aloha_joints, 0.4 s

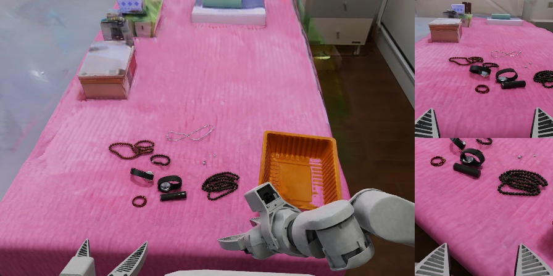R joints -10 -64 -54 -149 118 -45 -63, 396 -17 77, 47 39 -79, 61 -79 -3, 84. L joints 126 -17 -6 -162 5 18 -20, 336 248 104, 92 -3 -39, -2 -100 3, 119. Camera -57 21 805, 72 5 -69, 5 -100 -2
[2.199, -0.298, -0.097, -2.833, 0.080, 0.310, -0.346, 0.99, -0.170, -1.113, -0.939, -2.608, 2.054, -0.793, -1.094, 0.70]

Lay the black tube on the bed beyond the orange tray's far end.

[2.199, -0.298, -0.097, -2.833, 0.080, 0.310, -0.346, 0.99, 0.763, -0.792, -1.952, -2.452, 2.148, -0.183, -1.107, 0.72]
